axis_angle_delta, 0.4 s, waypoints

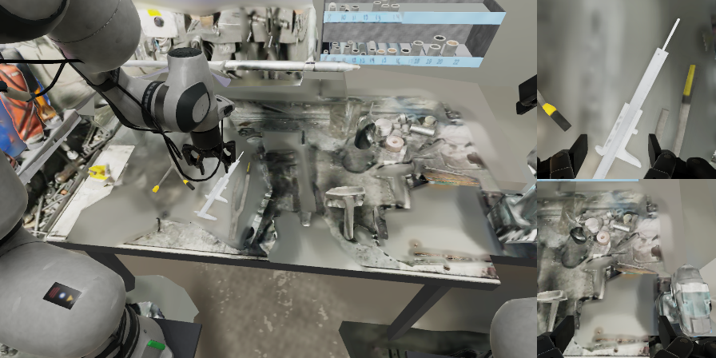R 355 -376 391, 48 1 -88, 0 -100 -1, 89. L 467 261 68, 0 0 -100, 18 -98 0, 66. Camera -103 2 704, 65 12 -75, 13 -99 -4

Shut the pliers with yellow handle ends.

left position: 2.1 10.8 -0.7; rotation: 0.01 0.02 1.00 2.4; gripper: 7.0
